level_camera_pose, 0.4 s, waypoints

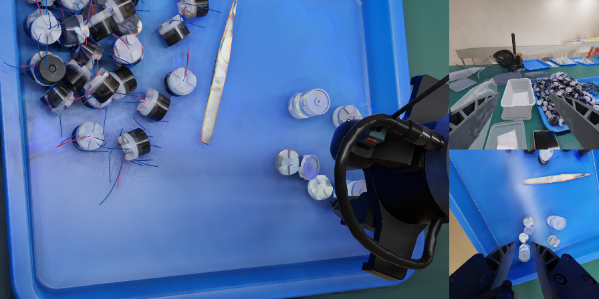R 426 688 51, 0 100 0, 31 0 95, 25. L -9 529 203, 7 26 96, 100 2 -8, 83. Camera 726, 43 90 10, 90 -43 0
R607672263500600500531500595025 L498632301507526596600502492083

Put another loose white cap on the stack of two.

R607677263500600500531500595025
